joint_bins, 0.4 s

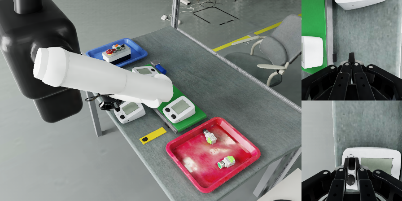R joints -60 -9 117 -110 50 28 63, 221 3 51, 24 19 -95, 97 2 25, 15. L joints -26 46 -85 -122 -96 1 -51, 256 151 76, 55 -32 -77, -82 -3 -57, 0. Camera -60 -775 870, 37 62 -69, 86 -52 0

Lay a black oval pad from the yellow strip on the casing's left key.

133 130 123 132 131 129 134 33 128 128 128 128 128 128 128 0
